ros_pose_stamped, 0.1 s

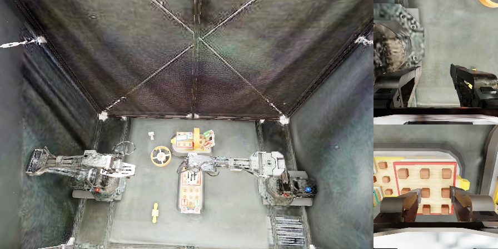R 40 6 138, 0 -2 -100, 100 -1 0, 45. L -2 334 200, 0 -1 -100, 0 -100 1, 46. Camera -219 19 1228, 44 2 -90, 3 -100 0
right_pose: {position: {x: 0.0398, y: 0.0056, z: 0.1380}, orientation: {x: 0.712, y: 0.702, z: -0.009, w: 0.008}}
right_gripper: {position: 0.0450}
left_pose: {position: {x: -0.0016, y: 0.3339, z: 0.2001}, orientation: {x: 1.000, y: -0.002, z: -0.001, w: 0.005}}
left_gripper: {position: 0.0455}

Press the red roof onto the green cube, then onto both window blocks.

right_pose: {position: {x: 0.0384, y: 0.0044, z: 0.1349}, orientation: {x: 0.712, y: 0.702, z: -0.011, w: 0.008}}
right_gripper: {position: 0.0000}
left_pose: {position: {x: -0.0016, y: 0.3338, z: 0.2002}, orientation: {x: 1.000, y: -0.002, z: -0.001, w: 0.005}}
left_gripper: {position: 0.0459}
